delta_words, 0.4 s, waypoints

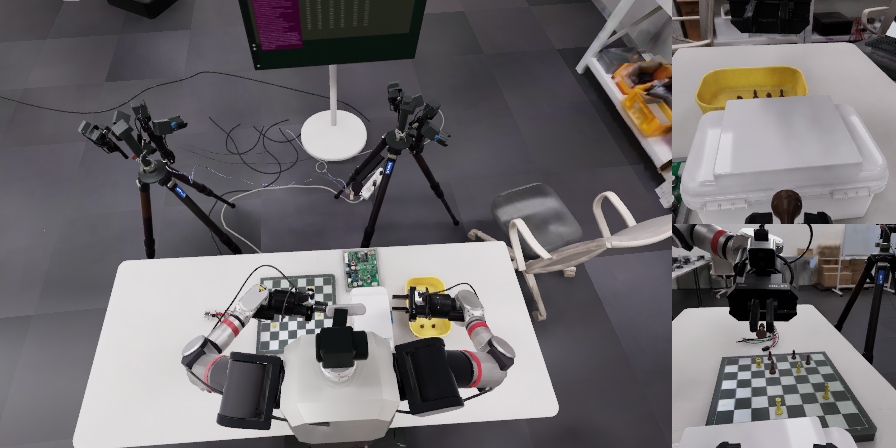R 205 1255 364, -99 6 9, 9 0 100, 30. L -51 1274 353, 96 28 -4, -3 -3 -100, 11. Camera 1497, -1 88 48, 100 1 0

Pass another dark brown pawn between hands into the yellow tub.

R left 58 down 2 near 4 ccw 1 tipleft 3 open 1 L right 92 up 16 away 12 tipaway 1 cw 2 tipright 16 close 11
